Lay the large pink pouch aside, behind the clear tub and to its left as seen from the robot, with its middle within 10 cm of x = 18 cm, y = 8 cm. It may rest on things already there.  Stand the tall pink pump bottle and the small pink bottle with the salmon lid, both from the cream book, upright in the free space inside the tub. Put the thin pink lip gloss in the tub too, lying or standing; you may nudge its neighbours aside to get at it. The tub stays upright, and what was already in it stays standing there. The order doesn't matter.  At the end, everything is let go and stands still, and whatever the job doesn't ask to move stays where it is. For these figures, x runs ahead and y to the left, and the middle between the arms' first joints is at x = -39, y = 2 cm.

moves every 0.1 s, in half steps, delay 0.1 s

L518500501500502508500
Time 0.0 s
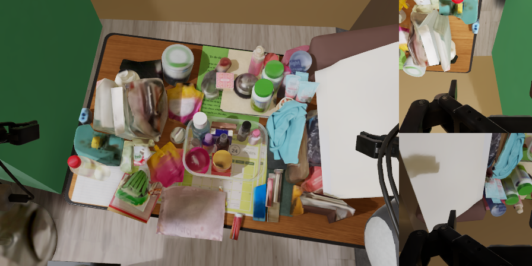C574 R589661293503587548400502504087e566618144 L411661302503588547400499507087e415618152

L536500502503502516500
L564500504506504528490
L584500505506504536490
L576500506508502532493
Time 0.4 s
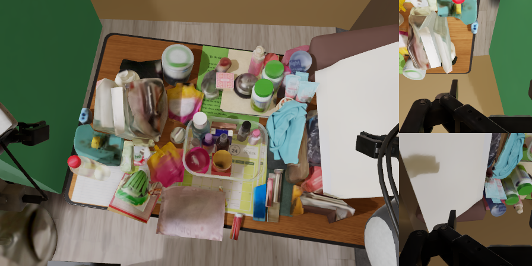C574 R589661293503587548400502504087e566618144 L418661302495588548401489510077e418618152

L580502503508504534500
L580504501510504533500
L576506502510504531500
L580512499512506529500
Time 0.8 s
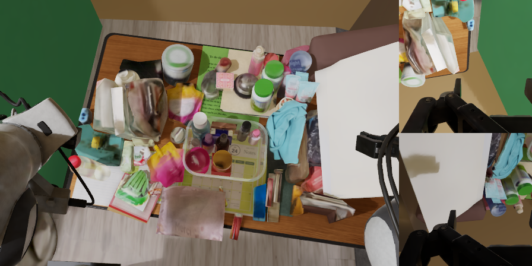C574 R589661293503587548400502504087e566618144 L430662302481584551405471512078e421618151

L584516497512508529500
L586520495512510529500
L590526491514510531494
L589530487514510531494
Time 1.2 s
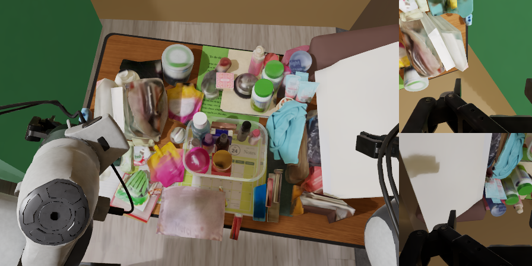C574 R589661293503587548400502504087e566618144 L441664301472578556411457515077e423619151

L587532485514510529495
L583538481516512527500
L583542479516514527500
L581546475515516525500
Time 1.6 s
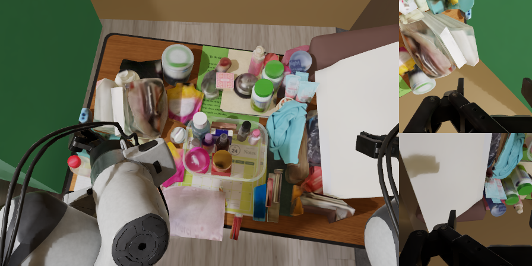C574 R589661293503587548400502504087e566618144 L453669299463569562420443517072e426620150

L559534481511512517500
L555536479511512517492
L557542475513514519492
L566552468515516521494
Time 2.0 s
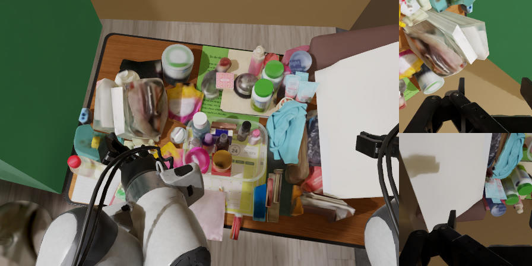C574 R589661293503587548400502504087e566618144 L463675295460562568428433519066e427621150

L553542475513512517500
L548544471511514515500e498502498
L548548469511516515500e496500498
L554558461511520517500
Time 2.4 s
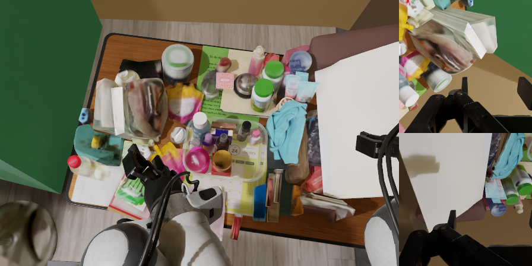C574 R589661293503587548400502504087e566618144 L472682291460553575438424520063e428622149

L542548468509516514500
L540552466511516513500
L538556462511516513500
L542566456513520517500
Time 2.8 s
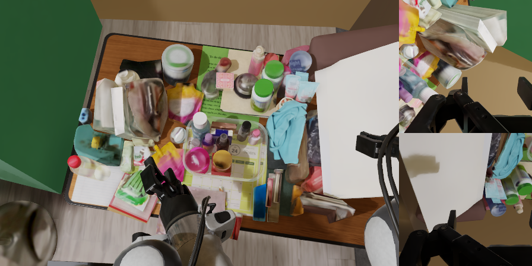C574 R589661293503587548400502504087e566618144 L478689286462547579445419522063e428623148

L532550466511516511500
L528552462511518511493
L526556458509518514493
L529568452509522516495
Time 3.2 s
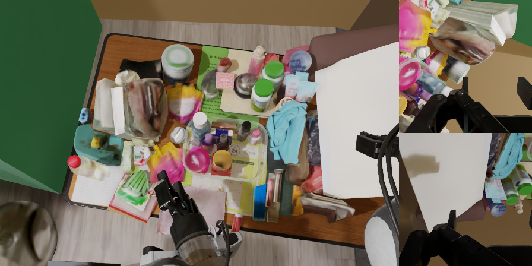C574 R589661293503587548400502504087e566618144 L483698280465541584454414522059e429625147

L522552463509516512500
L518554459509518512500
L515558455507520512500
L517570447507524512500
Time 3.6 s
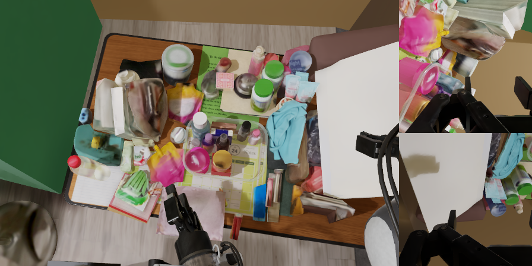C574 R589661293503587548400502504087e566618144 L486707274470535589463410523056e429627145

L512554459507518510500
L506556458507518510500
L503560456507520510500e490510493
L503570448507524512500
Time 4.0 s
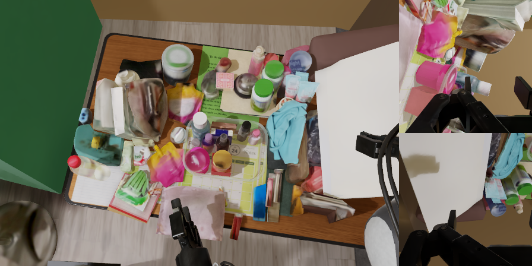C574 R589661293503587548400502504087e566618144 L488717267477531592472407525056e427629144

L502554458507518510500
L495556456505520510493
L493558452505520510493
L491568444503524512495
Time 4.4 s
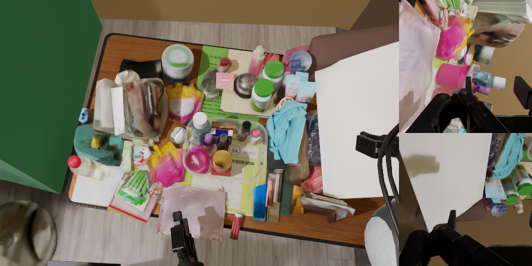C574 R589661293503587548400502504087e566618144 L487725261484528595480405525052e426631143

L492552456502518508500
L487552455502520508500
L483556455502520508500
L479560451502520508500
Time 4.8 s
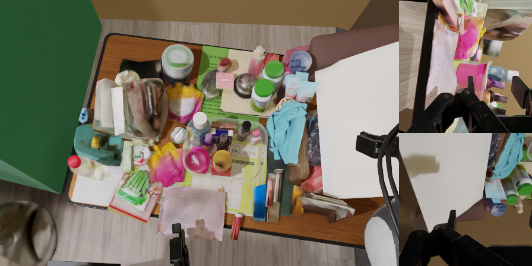C574 R589661293503587548400502504087e566618144 L485735253492527596490404526050e424633141

L482548461502516506500
L486542465502514504500
L490536469500512504500
L490534471500512504500
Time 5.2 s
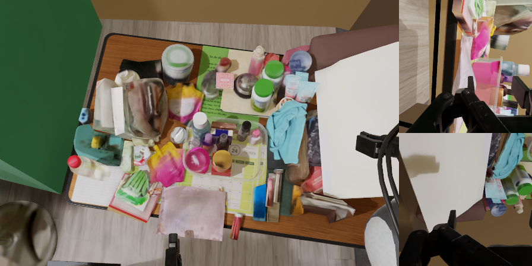C574 R589661293503587548400502504087e566618144 L483741249499525597496403525050e422635140

L491532474500510502500
L491526476500508500500
L495520482
L495516484500504498500
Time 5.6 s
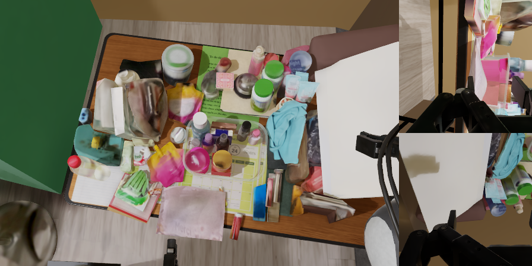C574 R589661293503587548400502504087e566618144 L481745245502526597500403526050e420636140

L497516486500504500500
L495518484500506500500
L495520484500506500500
L495516486
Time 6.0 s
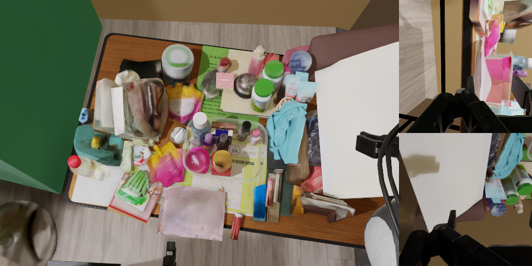C574 R589661293503587548400502504087e566618144 L481747244504526596502403526050e420636140

L497512490
L500508494
L500506494
L500504496
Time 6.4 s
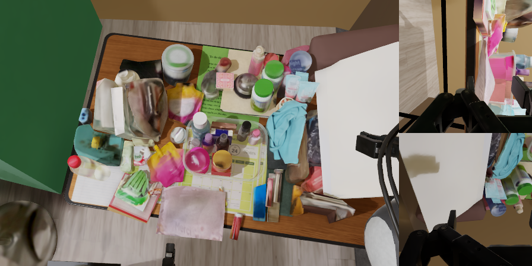C574 R589661293503587548400502504087e566618144 L480748243505526596503404526050e420636140

L500504496
L502504496
hold
hold
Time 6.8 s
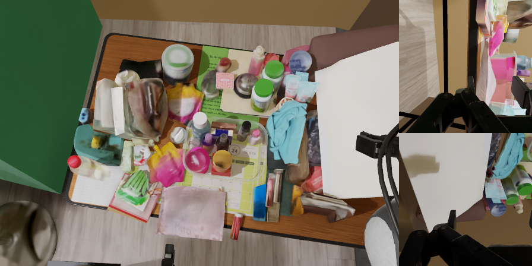C574 R589661293503587548400502504087e566618144 L480749242505527596502404527050e419637140

L504498502
L504498504
hold
hold
